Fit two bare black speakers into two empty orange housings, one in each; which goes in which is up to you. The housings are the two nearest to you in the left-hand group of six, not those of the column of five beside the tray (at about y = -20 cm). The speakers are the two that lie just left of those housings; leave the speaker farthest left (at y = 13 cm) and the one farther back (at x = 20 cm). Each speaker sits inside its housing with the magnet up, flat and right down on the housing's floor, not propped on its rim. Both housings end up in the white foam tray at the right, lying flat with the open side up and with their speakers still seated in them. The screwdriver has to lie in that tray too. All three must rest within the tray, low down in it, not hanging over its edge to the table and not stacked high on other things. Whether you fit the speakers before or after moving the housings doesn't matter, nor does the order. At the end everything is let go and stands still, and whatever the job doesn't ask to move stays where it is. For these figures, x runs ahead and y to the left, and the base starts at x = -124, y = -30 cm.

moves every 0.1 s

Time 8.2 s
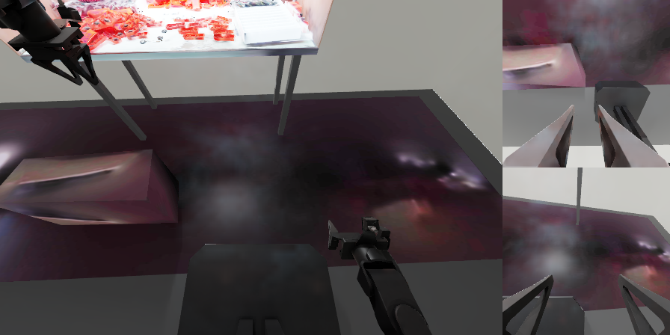C560 R570631282507555583599486501098e579584169 L399562348500600501600500500036e377504272

B520497500
B520498500
B520498500
B520498500
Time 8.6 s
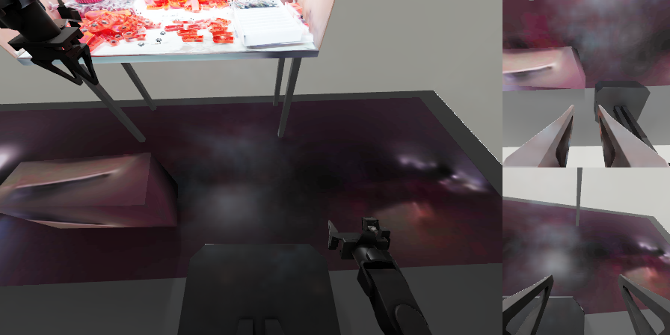C560 R570631280507555583599486501098e578584166 L399562346500600501600500499036e377503271

B521497500
B521497500
B521497500
B521497500
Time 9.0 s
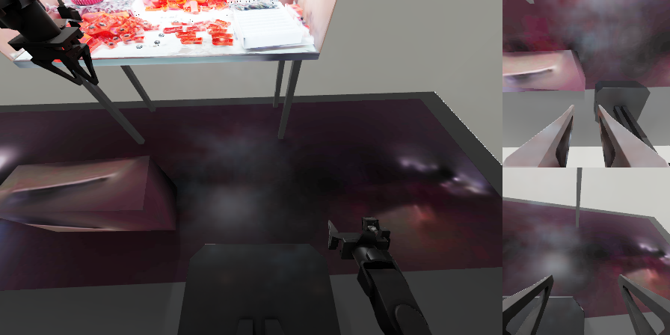C561 R574637280507555583599486501098e583590166 L403567345500600501600500500036e381509270

B521497500
B521497500
B521497500
B521498500
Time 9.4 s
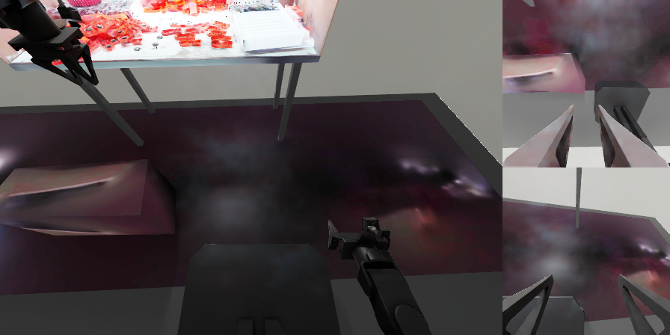C560 R573637280507555583599486501098e581590166 L402568346500600501600500500036e380510271

B520498500
B520498500
B520497500
B521497500
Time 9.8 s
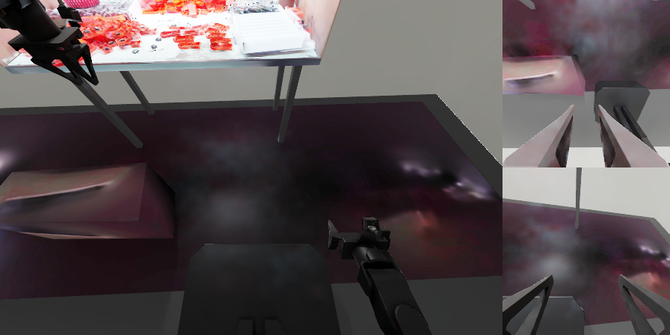C560 R571632278507555583599486501098e579585164 L401562345500600501600500499036e378504270

B521497500
B521497500
B521497500
B521497500
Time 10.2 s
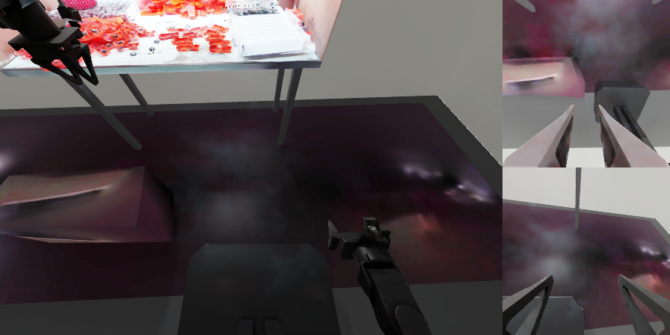C560 R571630278507555583599486501098e579583164 L400561344500600501600500499036e378503269

B521498500
B521498500
B520498500
B520497500
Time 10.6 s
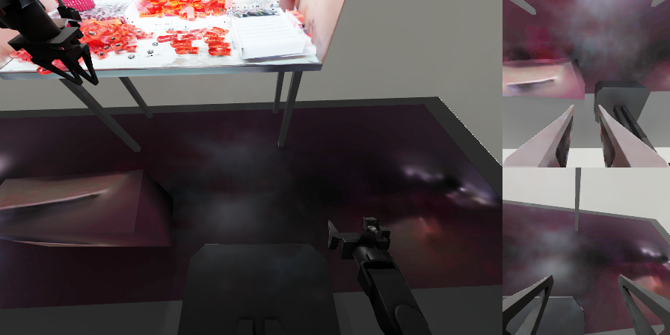C559 R570633282507555583599486501098e577586168 L400564349500600501600500499036e377505273

B520497500
B521497500
B521497500
B521497500
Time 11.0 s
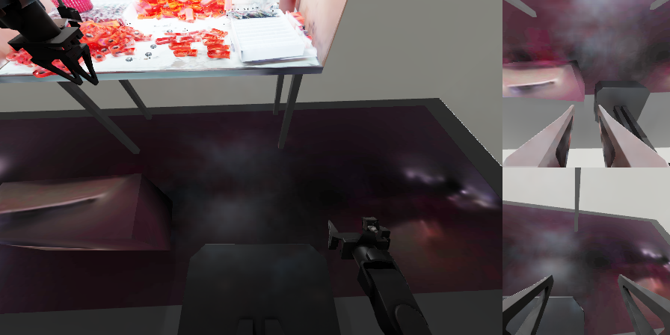C560 R571632278507555583599486501098e579585164 L401562345500600501600500499036e378504269

B521497500
B521498500
B521498500
B521498500
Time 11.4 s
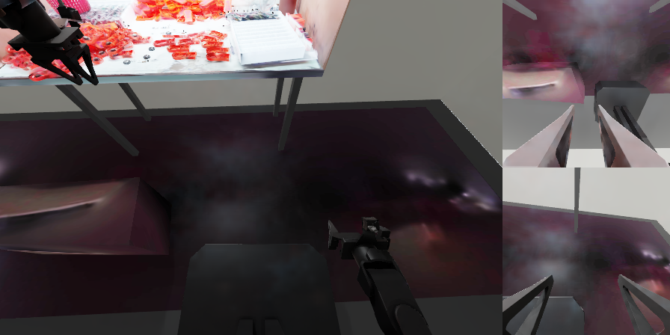C560 R567636277508555583599486500098e574589163 L397566344500600501600500498036e374508269

B520497500
B520497500
B520497500
B520497500
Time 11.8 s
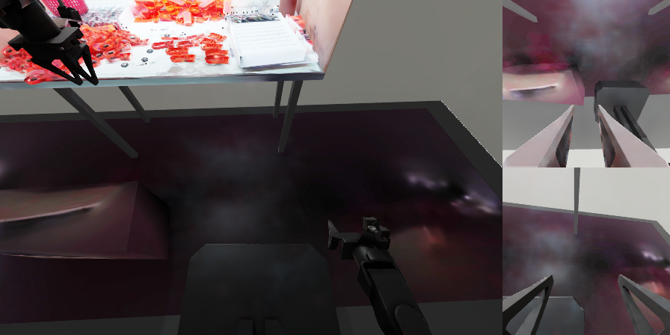C560 R571632280507555583599486501098e579585166 L400562346500600501600500499036e378504271

B521497500
B521497500
B521498500
B521498500
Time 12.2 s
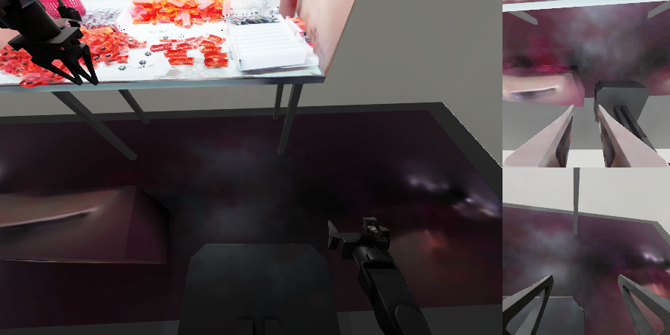C560 R568632278508555583599486500098e576585164 L398562345500600501600500499036e375504270

B521498500
B521497499
B521497500
B520497500
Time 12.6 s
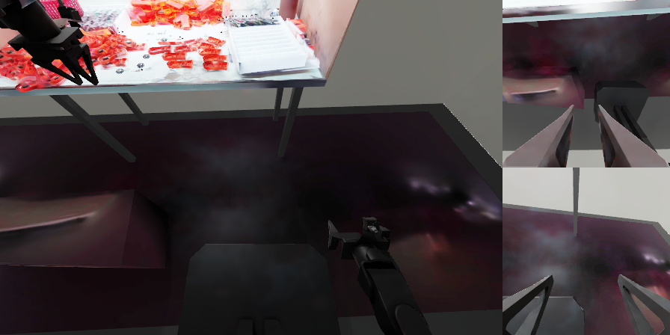C560 R571633280507555583599486501098e579586166 L400563345500600501600500499036e378505270

B520497500
B520497500
B521497500
B521498500
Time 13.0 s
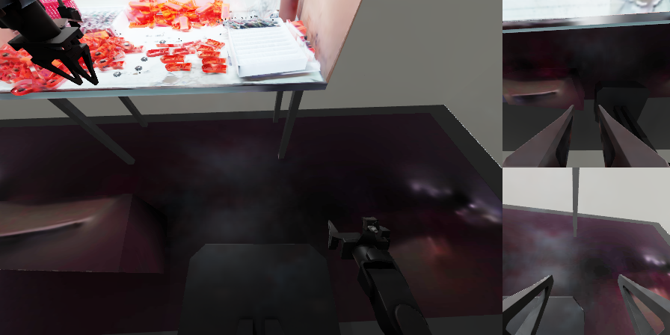C560 R571633280506555584599486502098e581586166 L400563344500600501600500500036e379505268

B521498500
B521498500
B521497500
B521497500
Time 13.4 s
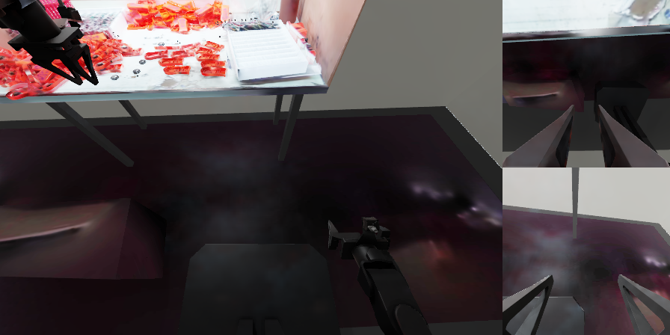C560 R572632280507555583599486501098e580585166 L401563346500600501600500499036e379505271

B521497500
B521497500
B520497500
B520497500
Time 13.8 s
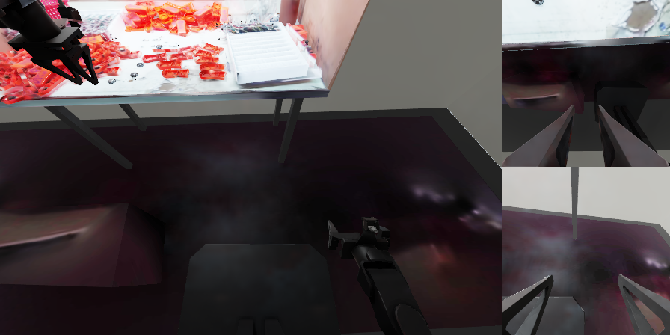C560 R576631277508555583599486500098e583584163 L407562346500600501600500498036e383503270

B520498500
B520498500
B521498500
B521497500
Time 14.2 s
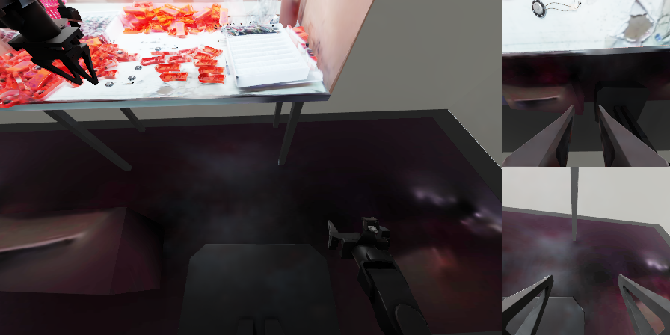C560 R571634281508555583599486500098e577587167 L401565349500600501600500498036e378506274

B521497500
B521497500
B521497500
B521497500
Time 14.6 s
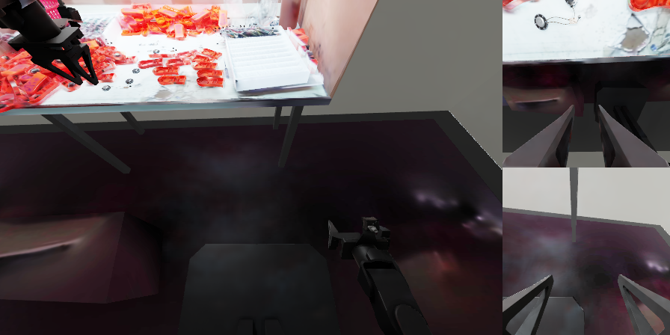C560 R572633280507555583599486501098e580586166 L401563346500600501600500500036e379505270

B521497500
B521498500
B520498500
B520498500
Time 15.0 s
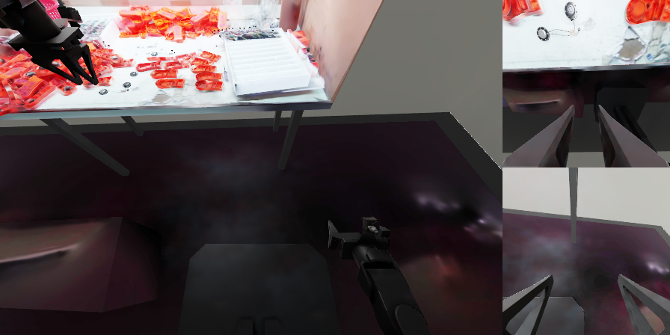C560 R567631281507555583599486501098e575584167 L397562347500600501600500499036e374504272

B520497500
B520497500
B521497500
B521497500
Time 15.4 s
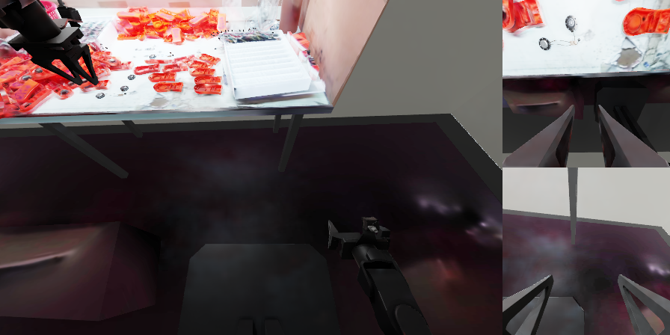C560 R570631279506555584599486502098e579584165 L399562344500600501600500500036e377503268

B521497500
B521497500
B521498500
B521498500
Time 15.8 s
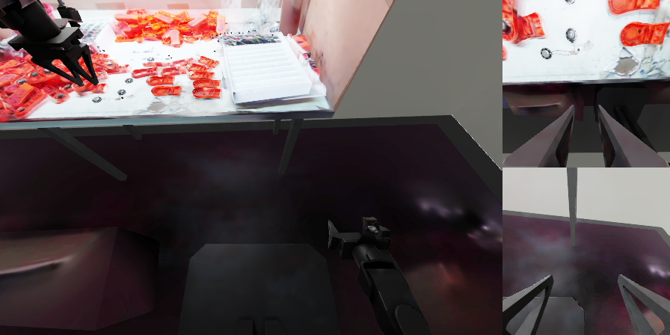C560 R573631280507555583599486501098e581584166 L403562346500600501600500499036e380504271

B521498500
B521497500
B520497500
B520497500
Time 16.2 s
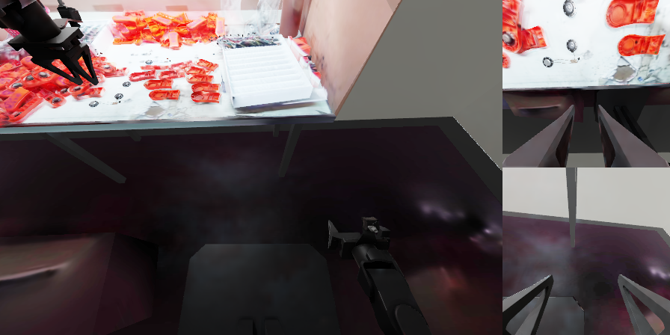C560 R573631278507555583599486501098e581584164 L402562345500600501600500499036e380504269

B520497500
B520497500
B521497500
B521498500
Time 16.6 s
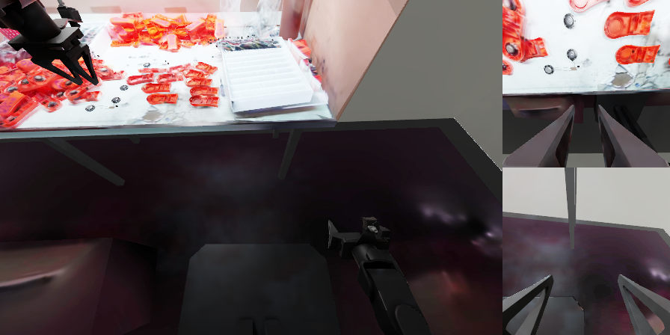C560 R571633280508555583599486500098e578586166 L401563347500600501600500498036e378505272

B521498500
B521498500
B521497500
B521497500
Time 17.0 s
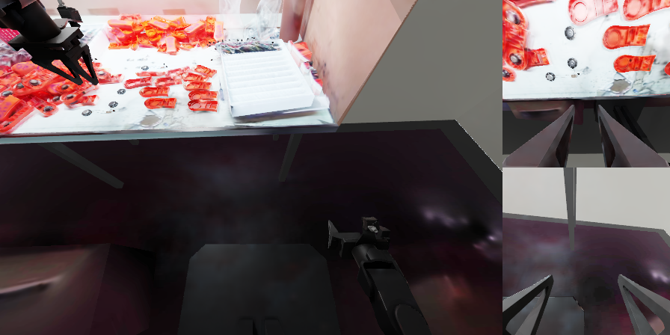C560 R569629279507555583599486501098e577582165 L398559345500600501600500499036e376501270

B521497500
B521497500
B520497500
B520497500
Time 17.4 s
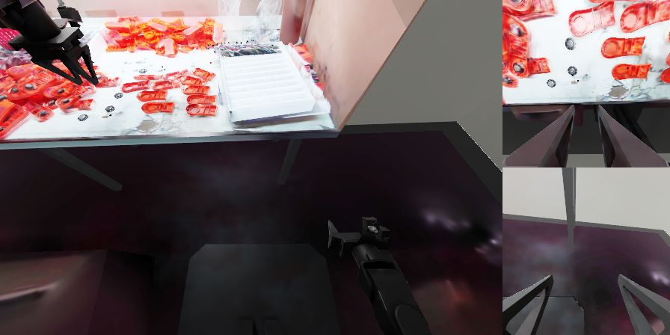C559 R569633276508555583599486500098e575586162 L399564344500600501600500498036e376505269

B520498500
B520498500
B521498500
B521497500
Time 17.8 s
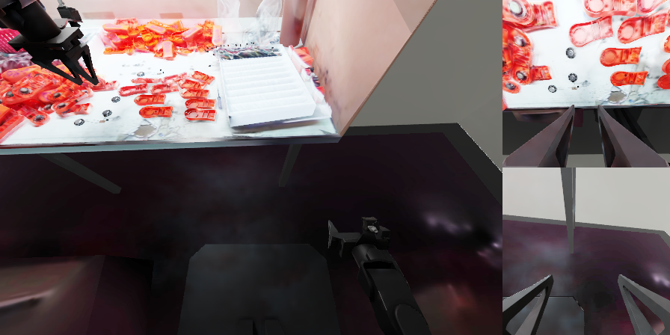C560 R571628280506555584599486502098e580581166 L400559345500600501600500500036e378501269

B521497500
B521497500
B521497500
B516498500
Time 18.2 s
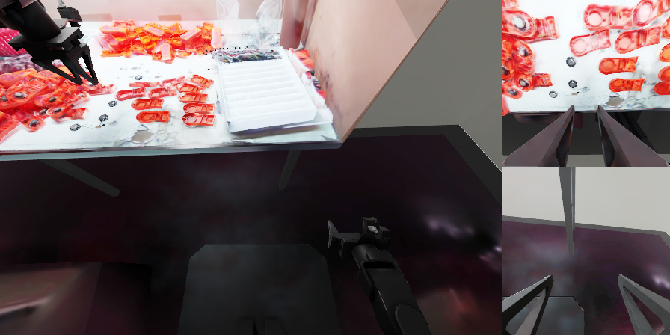C560 R569632277508555583599486500098e576585163 L399562345500600501600500498036e376504270

B511498500
B506498500
hold
hold
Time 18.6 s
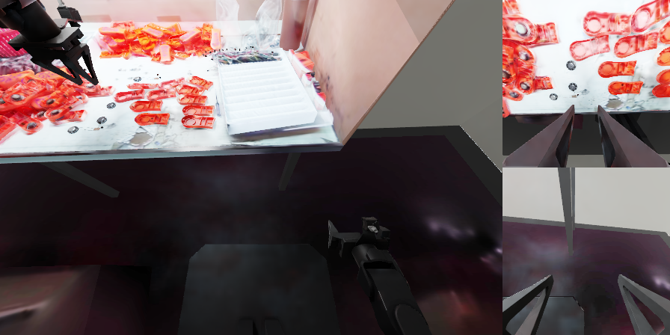C560 R570632281506555584599486502098e579585167 L399562346500600501600500500036e377504270

hold
L497506499499499500507
L494512498499499500507
L488524495
L485531492e498501497
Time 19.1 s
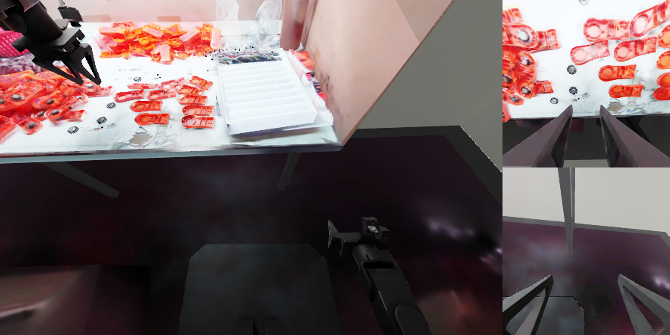C560 R570632281506555584599486502098e579585167 L398565347501600503600499499042e377504270

L484531488497497500500e499498497
L481523490497497502500
L486514496
L488514497
